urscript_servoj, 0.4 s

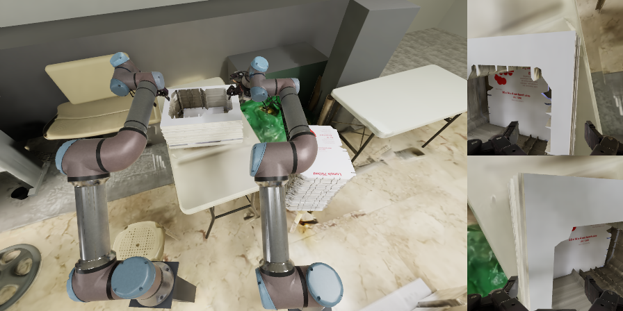R joints 94 -33 30 -108 -69 5, 911 -5 237, 32 38 -87, -13 92 36, 88. L joints 95 -41 36 -97 -109 -6, 857 420 255, 22 -32 -92, -12 93 -35, 88. Camera -74 -39 958, 62 4 -79, 3 -100 -2
servoj([1.6429, -0.5813, 0.5156, -1.8814, -1.2032, 0.0910]) # right
rq_move(0) # right
servoj([1.6524, -0.7080, 0.6278, -1.6881, -1.9073, -0.0977]) # left
rq_move(0) # left

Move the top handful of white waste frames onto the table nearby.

servoj([1.6667, -0.6634, 0.5939, -1.6932, -1.9249, -0.0917]) # left
